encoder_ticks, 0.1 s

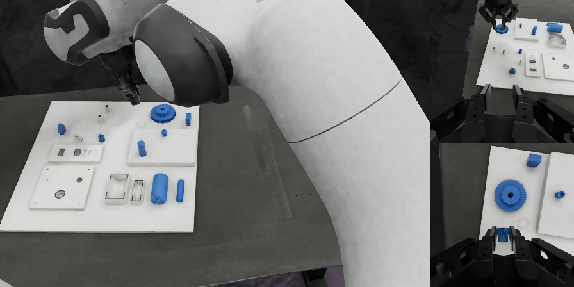R joints 34 51 -11 -76 0 121 75, 663 46 69, 0 -17 -99, -100 4 -1, 20. L joints 20 48 3 -69 -41 90 83, 674 360 177, -7 -71 -70, -100 9 1, 33. Camera -120 -5 707, 67 -13 -73, -18 -98 1
2437,2626,1924,1189,2047,3428,2897,20,2279,2594,2086,1267,1581,3074,2997,33

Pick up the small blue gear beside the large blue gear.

2372,2547,1984,1033,2147,3572,2839,0,2251,2549,2082,1198,1572,3111,2992,33
